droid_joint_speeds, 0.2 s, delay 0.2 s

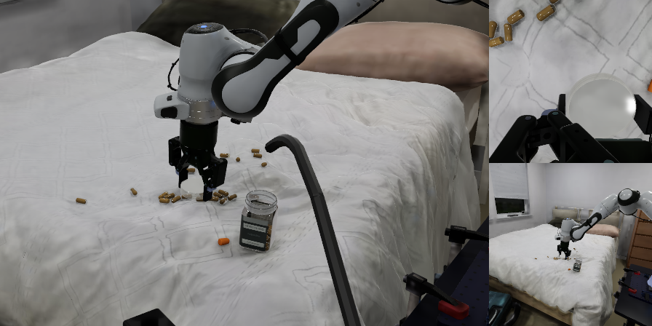R joints -27 54 33 -91 -45 140 -59, 715 10 100, 13 -3 -99, -99 10 -13, 68. Camera -73 971 687, 52 -76 -39, -82 -57 0

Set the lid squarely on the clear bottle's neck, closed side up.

[-0.08, -0.36, -0.03, -0.47, 0.17, 0.22, -0.03, 0.69]
